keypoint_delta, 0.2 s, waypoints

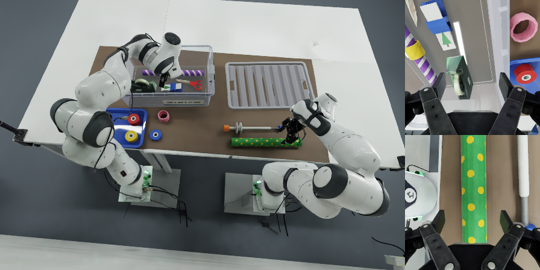R 467 1091 454, -38 90 -21, 2 24 97, 84. L -208 949 738, -28 95 12, -21 6 -98, 75. Camera 1171, 1 92 39, 100 -1 0

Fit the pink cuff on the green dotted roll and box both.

R494511504503497498500501488 L525496402462489521479480525
